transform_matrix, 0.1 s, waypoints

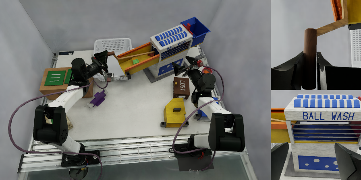R 411 -267 274, 89 38 23, 38 -92 7, 83. L 476 130 287, 63 -77 -3, 3 7 -100, 20. Camera -141 10 932, 51 -3 -86, -7 -100 -1
right matrix: -0.241 0.377 0.894 0.411 -0.027 -0.924 0.382 -0.267 0.970 0.068 0.233 0.274; gripper: 0.083
left matrix: -0.775 0.034 0.631 0.476 -0.628 0.070 -0.775 0.130 -0.071 -0.997 -0.033 0.287; gripper: 0.020

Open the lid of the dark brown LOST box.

right matrix: -0.242 0.375 0.895 0.411 -0.027 -0.924 0.380 -0.266 0.970 0.068 0.234 0.274
left matrix: -0.783 -0.015 0.621 0.465 -0.620 0.077 -0.781 0.156 -0.036 -0.997 -0.069 0.269; gripper: 0.000
